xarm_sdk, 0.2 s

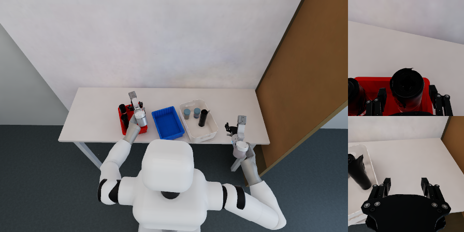R 481 -356 205, 88 -7 -47, -7 -100 0, 57. L 663 299 136, 78 37 -50, 42 -91 0, 67. Camera -167 -27 1236, 56 3 -83, 5 -100 0
right.set_servo_cartesian([481.3, -356.0, 204.9, 179.5, -62.1, -3.6])
right.set_gripper_position(673)
left.set_servo_cartesian([663.1, 298.8, 136.1, 179.8, -59.9, 25.3])
left.set_gripper_position(785)

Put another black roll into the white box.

right.set_gripper_position(676)
left.set_servo_cartesian([668.9, 302.0, 134.1, 180.8, -59.9, 25.0])
left.set_gripper_position(330)
